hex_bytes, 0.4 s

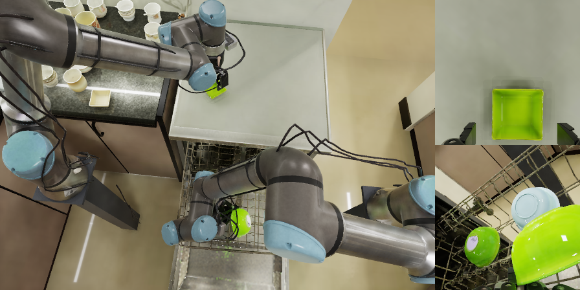R 90 1150 241, 73 57 38, -8 63 -77, 8. L -2 876 653, 0 100 0, 59 0 -81, 88. Camera 940, 2 91 41, 100 -2 0

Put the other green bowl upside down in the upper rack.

7F181A8058138187F6FFF7F77FA8008097FE801002
